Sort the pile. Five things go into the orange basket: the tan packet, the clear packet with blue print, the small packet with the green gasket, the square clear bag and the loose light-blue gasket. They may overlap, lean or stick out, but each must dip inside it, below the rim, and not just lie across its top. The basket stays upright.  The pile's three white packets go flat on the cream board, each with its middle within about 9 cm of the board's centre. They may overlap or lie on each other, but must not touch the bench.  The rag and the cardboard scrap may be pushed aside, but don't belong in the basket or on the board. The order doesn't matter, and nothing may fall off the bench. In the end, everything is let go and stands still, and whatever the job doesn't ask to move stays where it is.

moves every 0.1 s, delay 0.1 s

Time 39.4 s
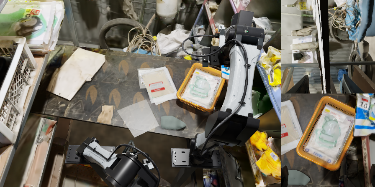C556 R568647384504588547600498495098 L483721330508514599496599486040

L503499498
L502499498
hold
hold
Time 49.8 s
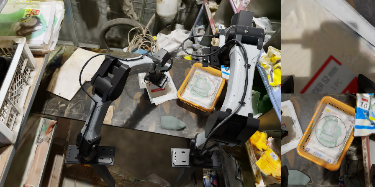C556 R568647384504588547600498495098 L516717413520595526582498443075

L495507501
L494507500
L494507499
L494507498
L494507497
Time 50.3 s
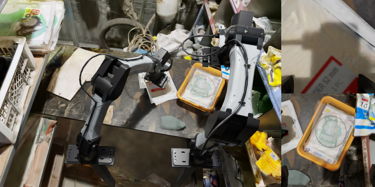C556 R568647384504588547600498495098 L516717414521594526582498443075

L495506497
L495506497
L495506497
L496506497
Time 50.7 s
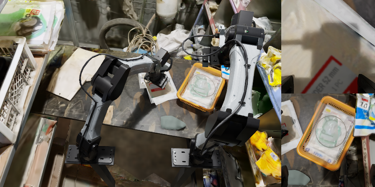C556 R568647384504588547600498495098 L516718414521594527581499442075

L496505497
L496505497
L496505497
L496505497
L496505497
L496506496
L496505497
L496505497
L486506487
L476507476499498502500
L466507466497497503500
L463507462496497503500
L465507462496496502500
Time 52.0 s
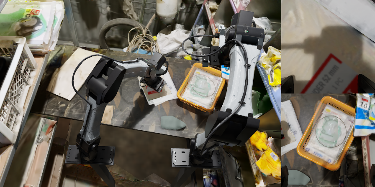C556 R568647384504588547600498495098 L510718409521593529581500442075

L467507461496496501500
L469507458496496501500
L470507457497497502500
L473506456497497502500
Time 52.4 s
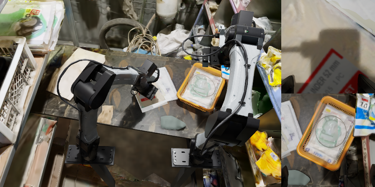C556 R568647384504588547600498495098 L500719397521594528583498444075

L476506455498497503500
L478505455499496503500
L482505453499496503500
L484505452498496502500
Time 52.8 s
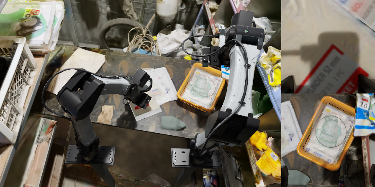C556 R568647384504588547600498495098 L492719385520594529585498447075

L485505451498495502500
L485506452499496502500
L486505453499497502500
L486491471510497500500
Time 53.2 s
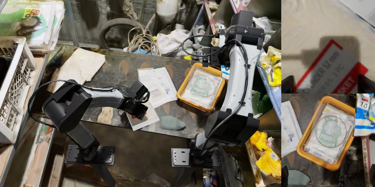C556 R568647384504588547600498495098 L488720371519593530586499449075

L486477490520496498500
L485463497533499507500
L489450501544501517500
L497448495547503522491
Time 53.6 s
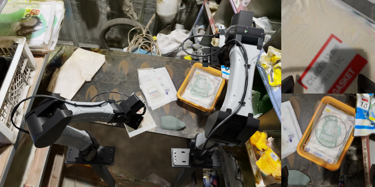C556 R568647384504588547600498495098 L482717362516588545583513446075

L501450491547503522491
L509455484543505518485
L521457478539508511490
L525468469532511509486
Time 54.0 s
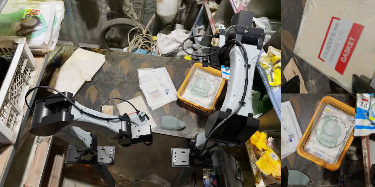C556 R568647384504588547600498495098 L478710353495567574556563446059

L525480461526513510490
L521494454522515513489
L518505450518515516493
L517518460517511506493
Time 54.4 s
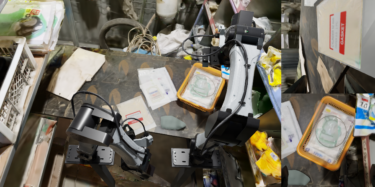C556 R568647384504588547600498495098 L479707343492543590520589460044

L515528470515507497500
L512532481514504496500
L511533486512504500500
L511521489506503497500
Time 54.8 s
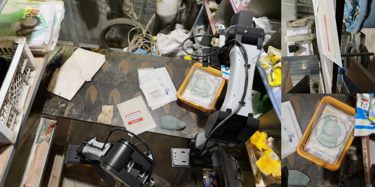C556 R568647384504588547600498495098 L480717334497518598497598482038

L511508490501503494500
L512500490498503492500
L512500490498502492500
L512499491498502493500
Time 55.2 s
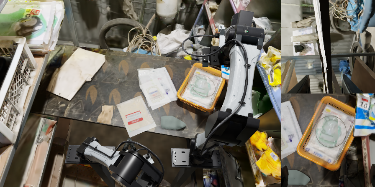C556 R568647384504588547600498495098 L480721334497513599494599487038

L512499491498503493500
L508499493499502495500
L506499495499502496500
L505499497499501497500
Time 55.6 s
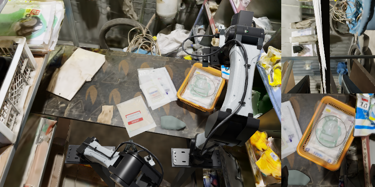C556 R568647384504588547600498495098 L482721332499514599498599486038

L503499499
L502499499
L502499499
hold
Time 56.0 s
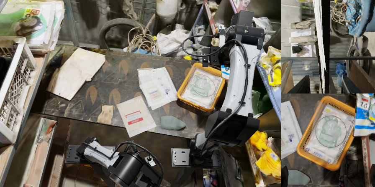C556 R568647384504588547600498495098 L483721332500514599499599486038

hold
hold
hold
hold
